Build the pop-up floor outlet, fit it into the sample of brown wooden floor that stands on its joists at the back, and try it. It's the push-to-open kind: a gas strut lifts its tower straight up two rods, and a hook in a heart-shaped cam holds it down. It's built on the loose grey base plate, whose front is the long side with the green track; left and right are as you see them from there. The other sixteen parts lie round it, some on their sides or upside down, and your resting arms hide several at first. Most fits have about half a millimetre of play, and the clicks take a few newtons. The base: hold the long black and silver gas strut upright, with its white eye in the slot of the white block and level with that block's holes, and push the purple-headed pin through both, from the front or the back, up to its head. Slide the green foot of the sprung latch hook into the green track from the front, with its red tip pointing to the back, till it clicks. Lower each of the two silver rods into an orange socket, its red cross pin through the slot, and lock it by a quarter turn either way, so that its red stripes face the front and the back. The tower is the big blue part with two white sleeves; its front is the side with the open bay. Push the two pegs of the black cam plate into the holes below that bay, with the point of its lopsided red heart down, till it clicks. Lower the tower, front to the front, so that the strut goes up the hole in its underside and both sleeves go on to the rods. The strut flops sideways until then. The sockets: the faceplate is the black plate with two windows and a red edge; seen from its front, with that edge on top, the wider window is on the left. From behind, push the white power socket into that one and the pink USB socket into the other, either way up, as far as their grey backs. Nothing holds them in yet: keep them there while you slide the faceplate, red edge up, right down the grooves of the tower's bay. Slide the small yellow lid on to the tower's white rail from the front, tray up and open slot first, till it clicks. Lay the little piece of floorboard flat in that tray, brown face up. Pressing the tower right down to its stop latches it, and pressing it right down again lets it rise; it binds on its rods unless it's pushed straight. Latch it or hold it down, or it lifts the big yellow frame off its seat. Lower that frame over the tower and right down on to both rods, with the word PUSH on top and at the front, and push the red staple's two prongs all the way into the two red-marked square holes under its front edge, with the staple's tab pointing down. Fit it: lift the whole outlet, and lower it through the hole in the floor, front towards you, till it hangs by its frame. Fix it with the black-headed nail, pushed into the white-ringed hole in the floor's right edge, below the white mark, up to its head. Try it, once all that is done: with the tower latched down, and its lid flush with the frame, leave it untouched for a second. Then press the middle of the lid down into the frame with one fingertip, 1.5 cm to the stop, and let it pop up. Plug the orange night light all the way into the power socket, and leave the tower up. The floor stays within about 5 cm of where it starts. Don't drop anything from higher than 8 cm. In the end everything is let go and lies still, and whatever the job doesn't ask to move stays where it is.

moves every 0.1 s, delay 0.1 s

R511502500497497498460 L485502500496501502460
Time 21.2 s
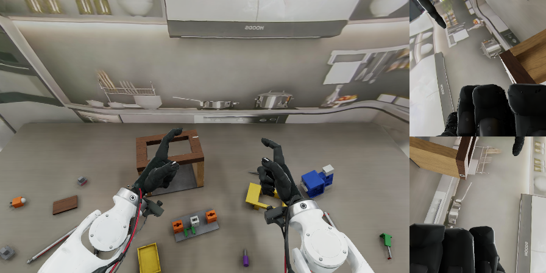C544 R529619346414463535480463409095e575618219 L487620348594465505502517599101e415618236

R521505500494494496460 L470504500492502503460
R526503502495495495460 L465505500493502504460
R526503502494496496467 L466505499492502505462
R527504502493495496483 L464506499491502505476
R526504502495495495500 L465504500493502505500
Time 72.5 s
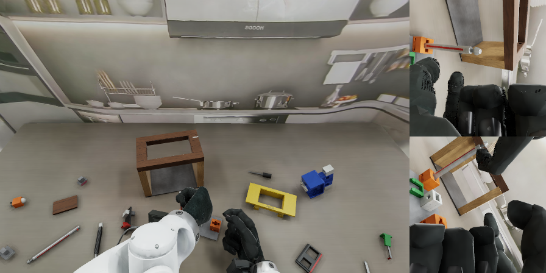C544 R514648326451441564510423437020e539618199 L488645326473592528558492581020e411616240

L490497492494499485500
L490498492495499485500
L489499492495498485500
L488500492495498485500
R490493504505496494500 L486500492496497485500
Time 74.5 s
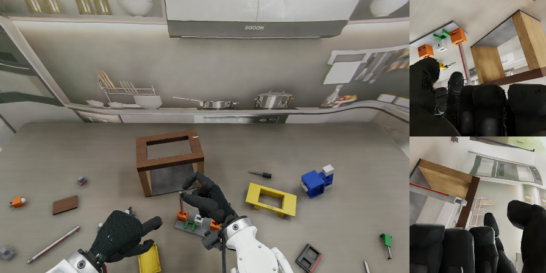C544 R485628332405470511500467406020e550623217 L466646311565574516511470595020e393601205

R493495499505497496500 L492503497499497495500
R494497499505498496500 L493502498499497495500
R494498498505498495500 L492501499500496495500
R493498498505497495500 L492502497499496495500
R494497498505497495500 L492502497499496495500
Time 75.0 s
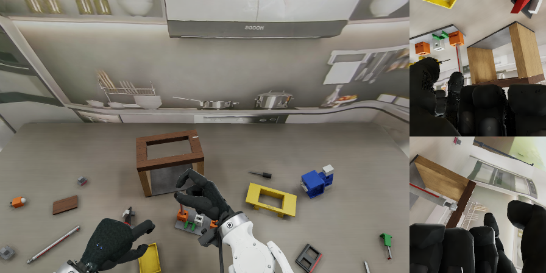C544 R481626331403477504502476403020e552623219 L463648309571568519503470595020e394600201

R494497498505497495500 L492502498499496495500
R496498499503498497500 L495502499499497497500
L498500500
L499499501
L499499502
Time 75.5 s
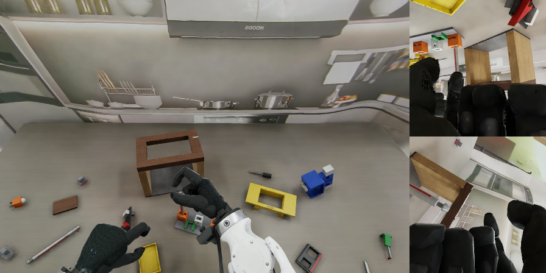C544 R480626331402481500504480402020e554623221 L461648308573565521498471596020e396600198

L499499502
L499498501
L499499501
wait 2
R495499497506497495500 L493501498500496494500
R490498494512494490500 L486503495499491489500
R490498493513493488500 L483509491498489488500
R490500492513493488500 L484509491498489489500
R491500492513493489500 L484509491497488489500
R491501491513493489500 L484508492497487490500
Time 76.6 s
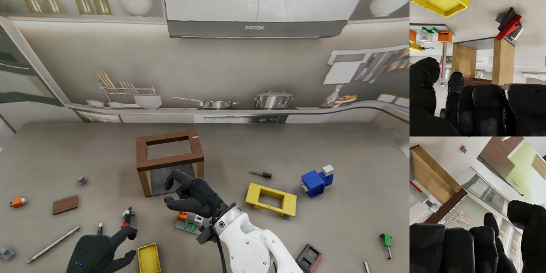C544 R475626327401504486514501401020e558622225 L454649306580549534475475594020e401600192

R493503491513493489500 L483508492497487490500
R494503491513492489500 L484507493498487490500
R496505491513492489500 L484508493498487491500
R498507491513492489500 L484508493497486491500
R501510490512492488500 L484508493497486492500
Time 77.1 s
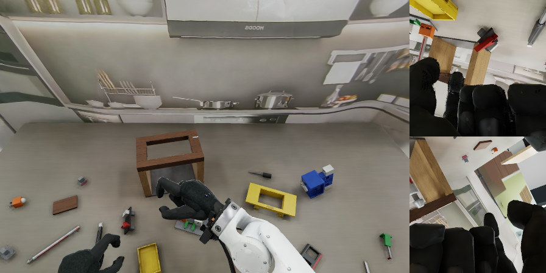C544 R472629321408532476532522408020e565621231 L444653303576535554447487584020e410601185

R503512490512492488500 L486507494497486492500
R505512490512491489500 L486507495497485493500
R505513490512491489500 L486507495497485493500
R507514491512491488500 L487506496496485494500
R508514490512491488500 L487506497496484495500
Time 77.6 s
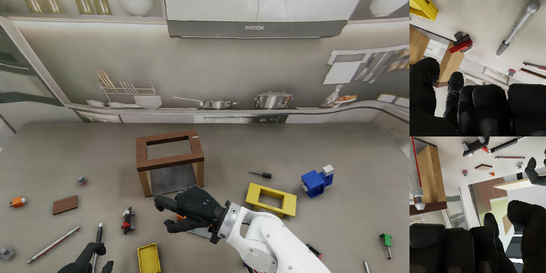C544 R475635316421555472550532420020e572618234 L437656301565531569428498569020e419602180

R512516491511491488500 L489505498496484495500
R515517490511491488500 L489505498496485495500
R520519492511491488500 L490504499496485495500
R523519492509490488500 L489505500496484496500
R525521493509490487500 L491504502496484497500
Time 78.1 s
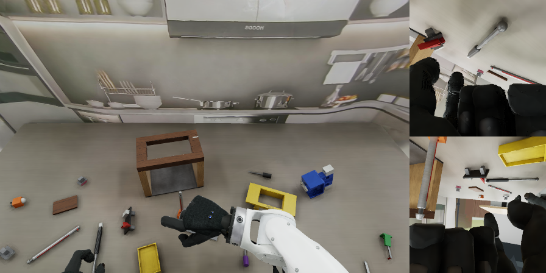C544 R484645311441576473570533437020e581614238 L431660300546533583411509545020e431604179

R525521493510490487500 L492504504495485497500
R526521492509491487500 L495503506495486497500
R528520493508491487500e523482509 L497503507495486498500
R519512495504494492500e518485509 L500502506497491499500
R520510497503495492500 L501502506497493499500
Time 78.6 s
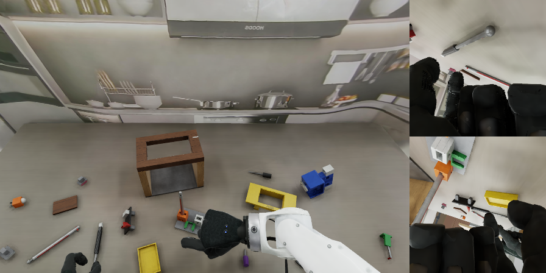C544 R497655308463590478585524453020e590607241 L427662302526540588403514522020e443608182

R526512496504494491500 L498504505495491500500
R530513496505494490500 L499503507496491500500
R530513496504494490500 L500503507496491499500
R530513495503493490500e516482506 L499503506496491499500
R529512497503494491500e515482507 L499502507496492500500e523505515
